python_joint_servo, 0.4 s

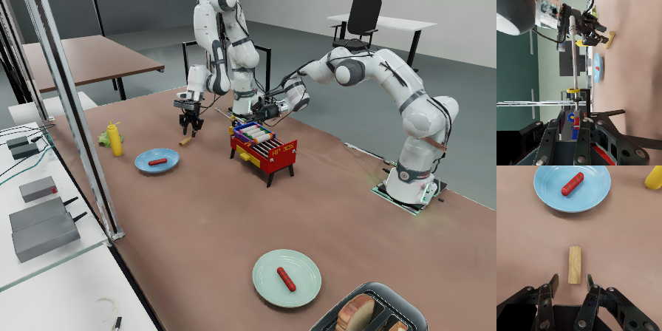R joints -12 14 22 -161 3 197 -16, 443 -425 41, 35 14 -93, 38 -92 0, 51. L joints -88 58 -6 -78 93 88 -46, 244 -186 157, 100 -6 0, 0 0 -100, 24. Camera 1126 908 806, -53 -65 -55, -78 63 0
right.servo_j([-0.206, 0.246, 0.389, -2.813, 0.050, 3.439, -0.286])
right.gripper.move(0.051)
left.servo_j([-1.535, 1.021, -0.108, -1.359, 1.628, 1.530, -0.796])
left.gripper.move(0.024)

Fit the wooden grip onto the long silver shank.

right.servo_j([-0.169, 0.322, 0.354, -2.772, 0.071, 3.471, -0.314])
right.gripper.move(0.050)
